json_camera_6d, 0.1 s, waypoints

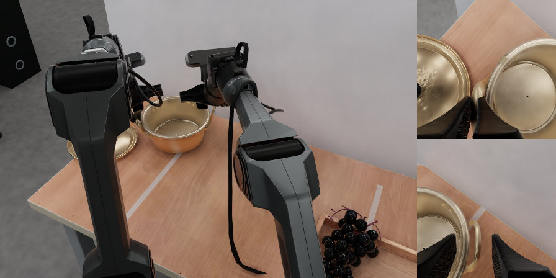R 10 -87 933, -9 20 98, 99 -12 11, 37. L -173 -55 928, 9 48 87, 96 -26 4, 8. Camera 651, 0 -75 -66
{"right": {"position": [0.010, -0.087, 0.933], "rotation": [-0.137, -0.974, 0.183, 0.987, -0.117, 0.114], "gripper": 0.037}, "left": {"position": [-0.173, -0.055, 0.928], "rotation": [-0.247, -0.840, 0.484, 0.965, -0.261, 0.040], "gripper": 0.008}}

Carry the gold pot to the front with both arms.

{"right": {"position": [0.009, -0.086, 0.945], "rotation": [-0.127, -0.977, 0.173, 0.988, -0.110, 0.107], "gripper": 0.036}, "left": {"position": [-0.173, -0.055, 0.928], "rotation": [-0.245, -0.843, 0.479, 0.965, -0.261, 0.034], "gripper": 0.000}}
